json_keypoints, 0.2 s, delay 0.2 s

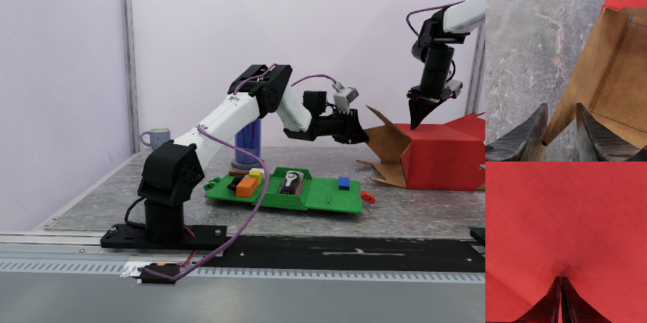R 423 -262 140, 24 1 -97, -75 -63 -19, 0. L 534 -162 84, 36 -93 -2, -93 -36 0, 18. Camera -551 157 300, 96 4 -26, 4 -100 0
{"right": {"points": [394.3, -263.2, 256.4, 430.0, -255.6, 141.7, 415.0, -268.3, 137.9]}, "left": {"points": [490.9, -50.4, 86.8, 516.5, -169.1, 83.9, 551.8, -155.5, 83.8]}}

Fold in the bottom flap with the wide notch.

{"right": {"points": [392.0, -264.3, 247.7, 422.6, -256.4, 131.4, 407.5, -269.2, 128.3]}, "left": {"points": [490.0, -43.9, 89.3, 510.1, -164.8, 86.5, 556.5, -146.8, 86.3]}}
